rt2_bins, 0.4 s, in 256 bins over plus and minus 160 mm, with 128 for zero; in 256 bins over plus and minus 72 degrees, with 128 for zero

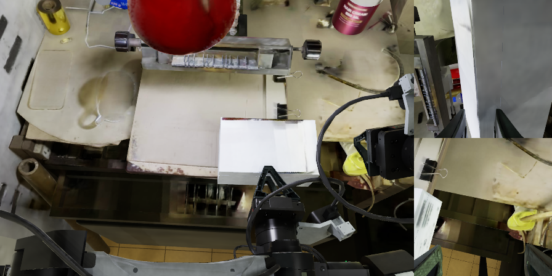R 210 -276 231, 55 10 -83, 18 -98 0, 66. L 160 -106 187, 95 -3 -32, -32 3 -95, 24. Camera 3 1 705, 40 -1 -91, -1 -100 1

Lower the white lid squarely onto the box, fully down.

0 128 128 128 128 128 128 81 118 128 129 128 133 127 193
